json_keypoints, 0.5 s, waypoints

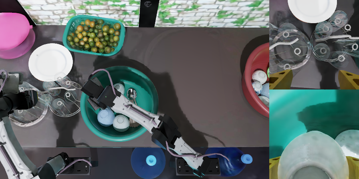R 318 152 106, 32 22 -92, 61 -79 2, 71. L 260 415 311, 48 3 -88, 5 -100 0, 58. Camera 26 -8 1084, 32 0 -95, 0 -100 0
{"right": {"points": [279.6, 125.2, 216.1, 289.9, 188.1, 104.7, 345.7, 115.8, 106.4]}, "left": {"points": [202.4, 411.8, 416.1, 262.5, 376.1, 311.1, 258.3, 453.6, 311.0]}}

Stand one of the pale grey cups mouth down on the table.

{"right": {"points": [307.4, 47.7, 292.9, 338.1, 93.1, 183.1, 363.7, 49.3, 183.9]}, "left": {"points": [202.5, 411.9, 416.0, 262.5, 375.9, 311.0, 258.3, 453.8, 310.8]}}
